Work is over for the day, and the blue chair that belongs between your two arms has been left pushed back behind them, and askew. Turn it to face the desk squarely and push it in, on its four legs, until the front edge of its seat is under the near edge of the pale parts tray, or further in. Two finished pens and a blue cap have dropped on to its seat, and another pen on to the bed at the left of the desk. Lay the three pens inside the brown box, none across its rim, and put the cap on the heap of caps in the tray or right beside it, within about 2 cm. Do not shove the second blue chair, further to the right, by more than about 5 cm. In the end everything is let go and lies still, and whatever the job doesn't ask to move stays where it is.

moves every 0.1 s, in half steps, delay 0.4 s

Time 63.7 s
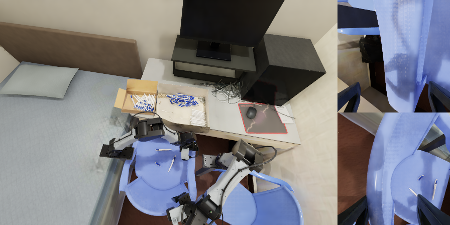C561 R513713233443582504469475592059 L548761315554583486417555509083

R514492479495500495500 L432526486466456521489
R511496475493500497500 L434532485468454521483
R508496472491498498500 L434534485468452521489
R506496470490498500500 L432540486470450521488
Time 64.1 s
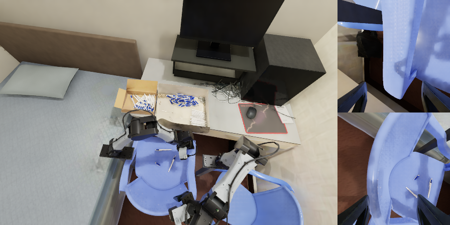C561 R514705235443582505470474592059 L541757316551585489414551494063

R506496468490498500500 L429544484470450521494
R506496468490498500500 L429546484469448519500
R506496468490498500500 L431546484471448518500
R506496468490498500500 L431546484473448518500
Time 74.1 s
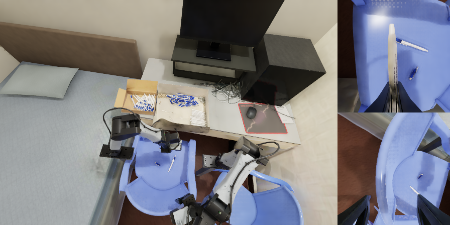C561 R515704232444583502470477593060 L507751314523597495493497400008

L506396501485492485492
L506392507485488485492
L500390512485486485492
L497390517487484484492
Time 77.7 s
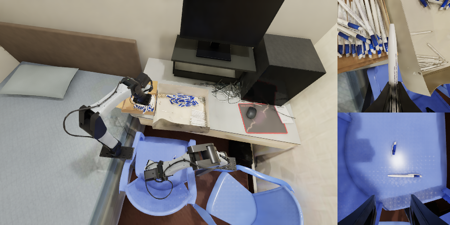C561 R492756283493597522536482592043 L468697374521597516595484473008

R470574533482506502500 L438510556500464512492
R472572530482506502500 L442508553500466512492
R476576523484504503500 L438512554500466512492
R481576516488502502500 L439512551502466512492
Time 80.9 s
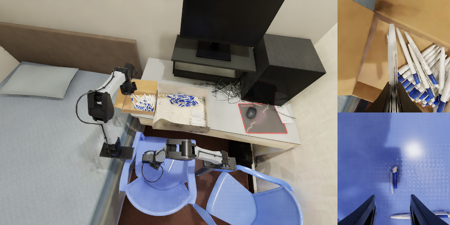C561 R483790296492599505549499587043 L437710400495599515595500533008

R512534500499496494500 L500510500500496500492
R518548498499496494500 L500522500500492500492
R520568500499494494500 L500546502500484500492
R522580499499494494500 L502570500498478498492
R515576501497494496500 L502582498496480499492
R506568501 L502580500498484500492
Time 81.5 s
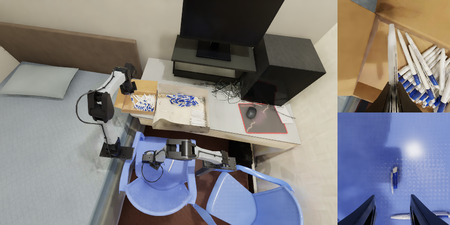C561 R483791296492600505549499587043 L437710401494599516594500534008

R498552500 L502568502502490500492
R494544501 L503558504504494499492
R500540500 L503548504
R504542499 L502542502
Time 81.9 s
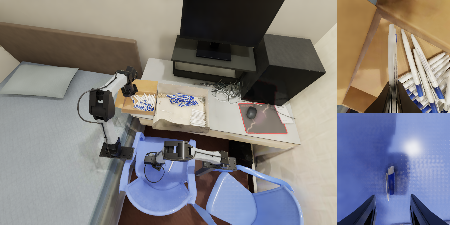C561 R487801296494600505548498588043 L436720401493599513591501542008

R508542500 L502532500
R510542500 L501528496
R510538500 L501520494
R510534500 L500518490
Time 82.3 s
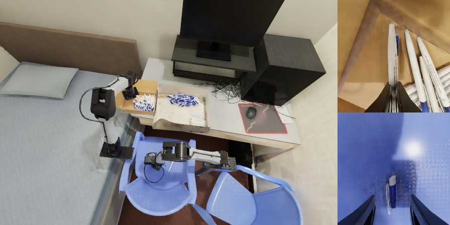C561 R485805296492600505547499588043 L436727401493599514590500544008

R512532500499496496460 L500514490498498500516
R512532500499496496460 L500514488496498501516
R518534500499496494479 L500514488496500501513
R524534499498496492489 L499514486
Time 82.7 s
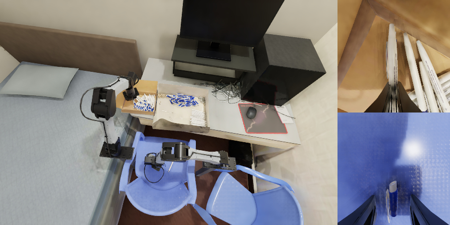C561 R485807296492600505547499588043 L436729402493599516590499544008

R524534499498496492489 L500514488
R524534499498496492489 L499514486
R524504499498496492490 L499510486
R525474501498496492490 L499506486
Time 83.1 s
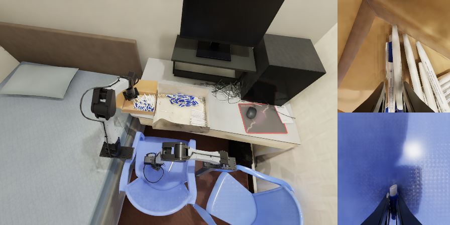C561 R483807296490599505547500588011 L436729402493598516589499545023

R525468501498496492490 L501506485
R522440506498492492490 L501502485
R500412510499488496490 L500496488
R486406511498488502490 L500496488
R485398515498482502490 L500488490
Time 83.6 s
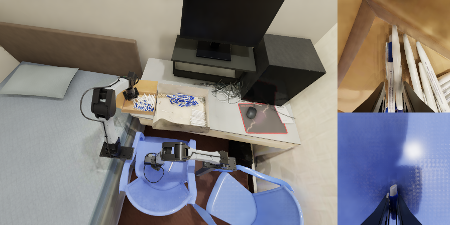C561 R487807296493600505547499588011 L436729402493598516589499545023

R499402516498478498490 L502478491
R511414516496476493490 L501474494
R516412519496474493490 L503470493
R516406519495470495490 L504466489
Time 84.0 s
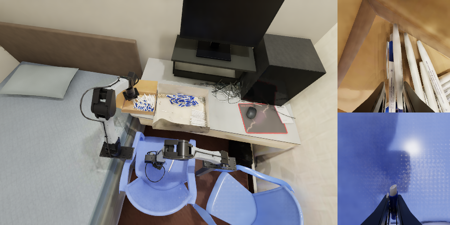C561 R486796298493600505543499590011 L436729402493599515589500545023

R518410517495472495490 L503466487
R516404517495470497490 L507460484502498502500
R516402517495468497490 L511452483
R519408514495470497490 L513448483
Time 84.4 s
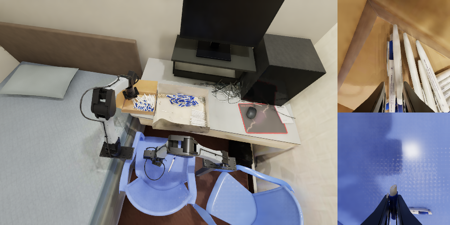C561 R487784302495600504533498594011 L436727402493599514589500545023

R521406514496470499490 L515442483506498501500
R525404513494470499490 L516444478506498501500
R525408511494470499490 L516448476
R523404514494470501490 L519448472
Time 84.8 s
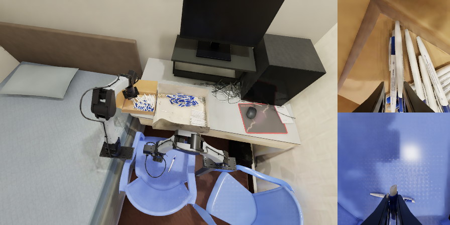C561 R488771306494600502521499598011 L437724401491599513589502545023

R525404513495470503490 L518448470506498501500
R525406513495470503490 L520450469506496501500
R525404513495472505490 L522450467506496501506
R525404513495472507490 L519454465506496501506
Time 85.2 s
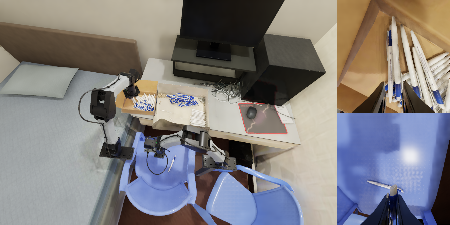C561 R490758309493600500509500600011 L439719399491599514589502546023

R523402514496472509490 L519456463507496503500
R522398516496474511490 L519456463507496503500
R520396518497476513490 L518460459506496501500
R516394519497478515490 L516464458504496501500
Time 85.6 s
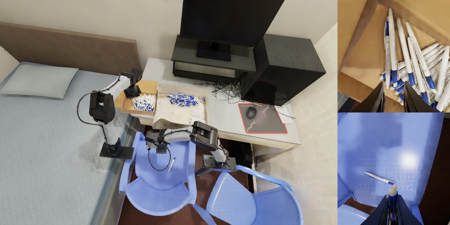C561 R492745313490599499498501600011 L443715395490598516589502546029

R509414512499482513490 L509472465
R507412513499484515490 L509476463
R510410516499486516490 L508478462502498502500
R511398524500488518490 L512474459
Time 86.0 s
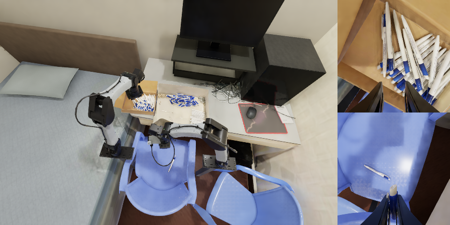C561 R496732318485599497488501599011 L447710392490598519588500547029

R506408521500490518490 L508474462
R507408523500492518490 L508478462504498501506
R514412526501494516490 L508482460502498502506
R519406535502498518490 L511480455
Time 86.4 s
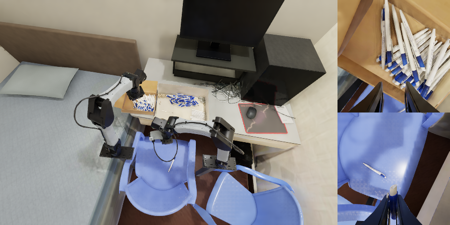C561 R497722322480598497484499599011 L449707389489597520588500548029

R514416528501498516490 L506482462
R517422533503502516490 L506482462502498500500
R521428541504506511490 L506482460
R525430552504510511490 L511480455504500499500
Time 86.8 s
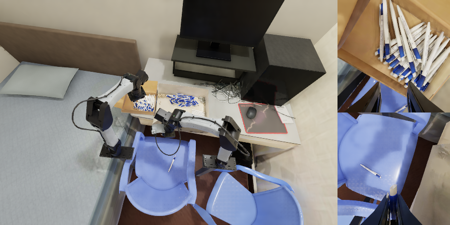C561 R499712329473596499484497599011 L452705386489597522588499548034

R521436541504508511490 L506482460
R521448545506512507490 L504484462
R527458552507514505490 L504486462502500500500
R532460567509520502490 L508486458
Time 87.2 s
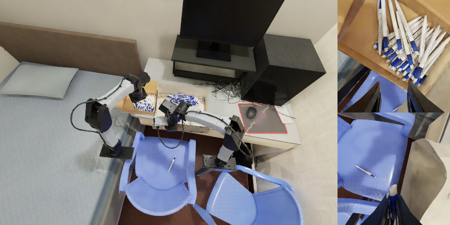C561 R502704337469595503490494599011 L455702382490597523588498547034

R527468560508516500490 L504486462
R527482562505516497490 L504486462502500498505
R527496564503518495490 L504488462502500498505
R534506575502520491490 L508488458504502497500
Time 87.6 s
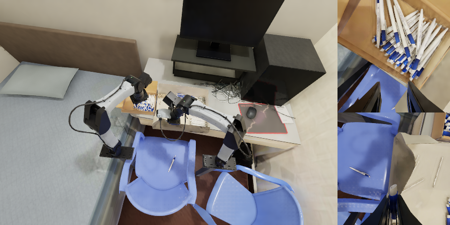C561 R505699344468594507497491600011 L457701379491597524588496547034

R531504563503518493490 L504488462
R529504563505518493490 L504488462502502498500
R529504563505518495490 L505490464
R532506577505520495490 L508490460502502498500
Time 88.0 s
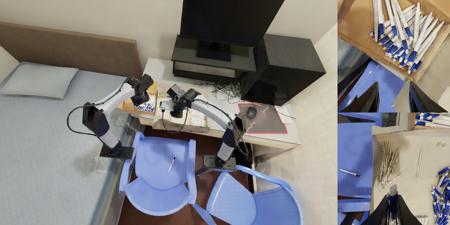C561 R511698357471595515510488599011 L460699375493596526589494546039

R530506565503518495490 L505492464
R530506567504518497490 L502490463501502496500
R530506567505518497490 L502490463
R532508577506520499490 L506492460501502496500
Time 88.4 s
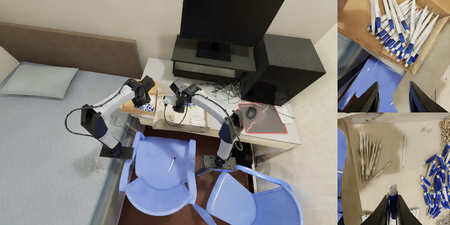C561 R516700367476595519519485597011 L463697372495596527589492544039

R528506566506516499490 L504494462
R528508568506516499490 L504494462499502494500
R527508572506516501490 L506494462499504494500
R531510581509518502490 L510494457498504492500
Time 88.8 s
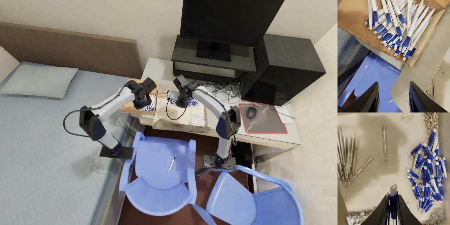C561 R522702378481596522528484595011 L465696369498596528590490543039

R526508566507516503490 L508496462497504495500
R521522563506514501490 L510496459496504493500
R513530565507512503490 L513496454496504491500
R509532562507510503490 L513496452496506491500
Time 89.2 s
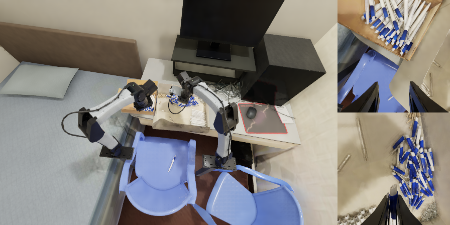C561 R528705388485596525536482591011 L467695365500596529590487541039

R503544553507508503490 L524496438497510486500
R500550547507506503490 L536498425495512485500
R494556542507504505490 L545500411494516481500
R494552530 L535498432494512483500
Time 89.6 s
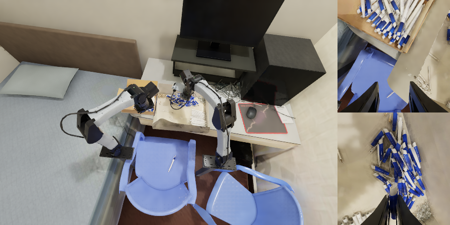C561 R532711397487595527542481589011 L470694361503595530591485539039

R498554521 L533508434495512485500
R497548517 L541516432495516487500
R497548513 L549524422495522487500
R496538511 L538516439495518487500
